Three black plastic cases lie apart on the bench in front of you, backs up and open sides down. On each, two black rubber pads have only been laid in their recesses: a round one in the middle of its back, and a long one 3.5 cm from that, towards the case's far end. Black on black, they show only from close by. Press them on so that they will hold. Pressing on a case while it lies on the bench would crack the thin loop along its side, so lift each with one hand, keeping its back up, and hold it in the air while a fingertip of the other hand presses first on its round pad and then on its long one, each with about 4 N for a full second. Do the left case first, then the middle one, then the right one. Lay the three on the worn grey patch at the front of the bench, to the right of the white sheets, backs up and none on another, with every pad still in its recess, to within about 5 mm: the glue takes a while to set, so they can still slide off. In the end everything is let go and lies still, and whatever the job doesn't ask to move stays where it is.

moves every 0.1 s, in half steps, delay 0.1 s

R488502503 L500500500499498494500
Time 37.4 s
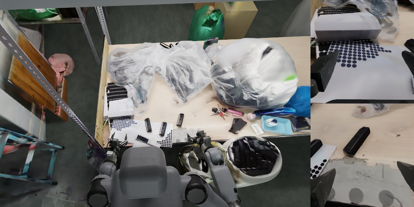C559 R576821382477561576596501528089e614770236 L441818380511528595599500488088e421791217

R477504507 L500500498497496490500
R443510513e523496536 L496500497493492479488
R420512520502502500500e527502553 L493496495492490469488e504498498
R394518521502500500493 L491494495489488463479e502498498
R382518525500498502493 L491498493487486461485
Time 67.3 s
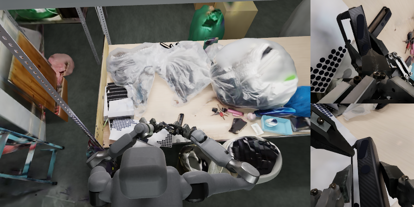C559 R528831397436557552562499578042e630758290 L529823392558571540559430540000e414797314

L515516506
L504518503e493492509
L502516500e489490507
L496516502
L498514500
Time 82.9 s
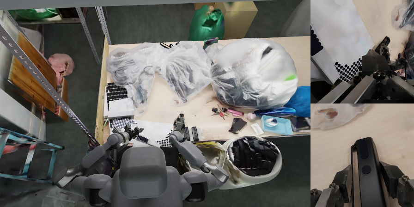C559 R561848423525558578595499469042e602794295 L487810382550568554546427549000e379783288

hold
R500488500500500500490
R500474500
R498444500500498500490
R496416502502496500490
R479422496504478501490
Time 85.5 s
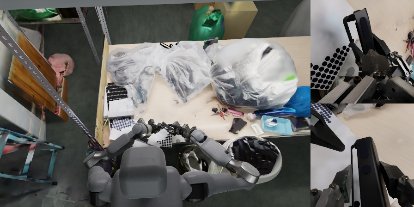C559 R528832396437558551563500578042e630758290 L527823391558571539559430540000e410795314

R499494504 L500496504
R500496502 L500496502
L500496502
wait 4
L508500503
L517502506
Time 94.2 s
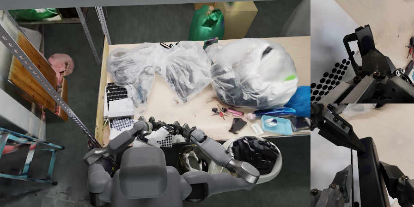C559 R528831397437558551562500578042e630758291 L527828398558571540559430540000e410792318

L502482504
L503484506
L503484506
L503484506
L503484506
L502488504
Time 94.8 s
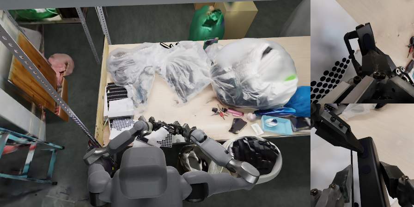C559 R528831397437558551562499578042e630758291 L527827398558572539559430540000e410792319

L502492502
L502496502
hold
hold
hold
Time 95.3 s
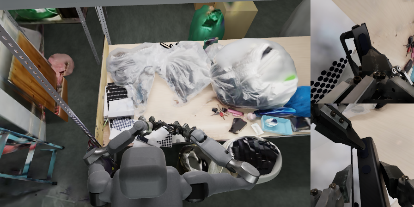C559 R528831397437558551562499578042e630758290 L528826398558571540559430540000e409792319

hold
R506502497500506500490 L487480494
R510502497500512500490 L478458485
R521508489500522500490 L453442478502496500514
R531508486500530500490 L438438469502494500511
R537514477498536500490 L415454462502488498535
R539512475498540500490 L404474457503484496529
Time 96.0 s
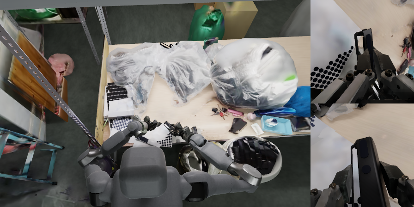C559 R533832397446558561575499567042e632756287 L519816394557571541558430542009e402789317

R539514473498542500490 L395488452504482498540e427498400
R537514475498542500490 L399486452504484498533e433494397
R535514475498542502490 L412488458501486496540
R536512477500542502490 L421490465501486496529
R534518478500540502490e476556469 L451494476502490498522
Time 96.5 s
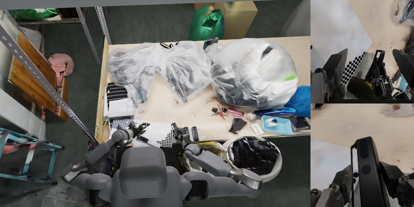C559 R547835393478558578596498528042e631759281 L492811384551568552548427548072e384786294

R532522480498540502490e470566467 L472498483500494500511
R518538486499526504490 L491500491500498500505
R503550492500512504490 L496502497
R505554493 L500504496
R501544494 L500504498
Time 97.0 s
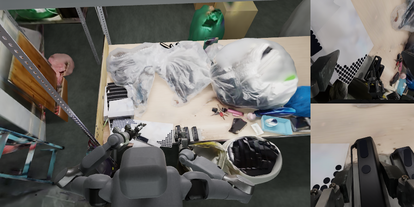C559 R553841391496557582600499506042e626770276 L487810382550567555546426549087e379783288

R500528498 L500502498
R500522498 L500502498
R500512498
R500506498
hold
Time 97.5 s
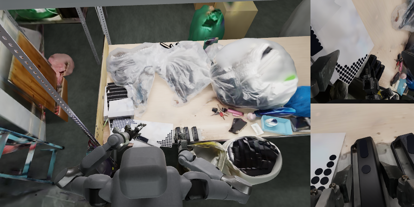C559 R553848390497558581600499505042e624773275 L487810382550568554546426550087e379783287

hold
R500500498500500500514
R500500500500500500511
R500500500500500500508
hold
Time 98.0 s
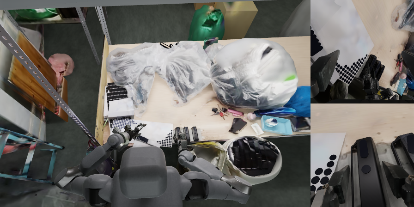C559 R553848390497558582600499505051e624773275 L487810382550568555546426549087e379783287

hold
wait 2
R500488500
R500476500
R500446500
R502424500
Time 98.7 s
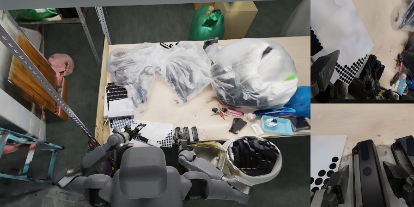C559 R553845390497558581600500504052e625770275 L487810382550568555546426549087e379783287

R511408495502498500508
R523406487502498500508
R541410475500498498520
R550412468500498498516e550332512
R550424468501496496522e535296540
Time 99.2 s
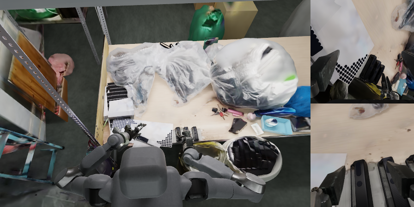C559 R559825386496559581600501504066e633750277 L487810382550568555546426549087e379783287

R544434466501496496515
R531460474499496494512
R516480482497496494506e480386551
R507494489e487446528
R500498496
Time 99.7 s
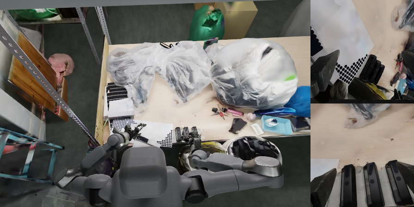C559 R567813381496558581600500505087e636711289 L487810382550568555546426549087e379783287

hold
hold
hold
hold
hold
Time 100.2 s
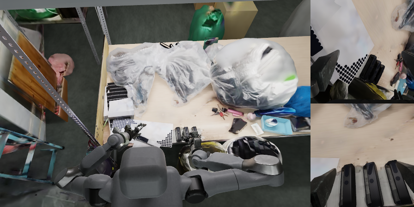C559 R567813381496558581600499505087e635709290 L487810382550568555546426549087e379783287

hold
hold
hold
hold
hold
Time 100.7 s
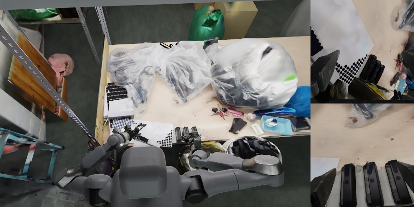C559 R567813380496558581600499506087e635709290 L487810382550568555546426549087e379783287

hold
hold
hold
hold
hold
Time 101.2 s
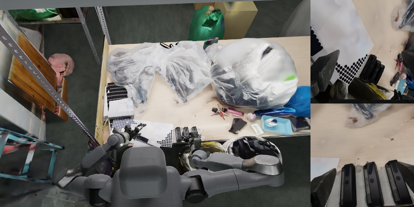C559 R567813380496558581600499506087e635709290 L487810382550568555546426549087e379783287

done
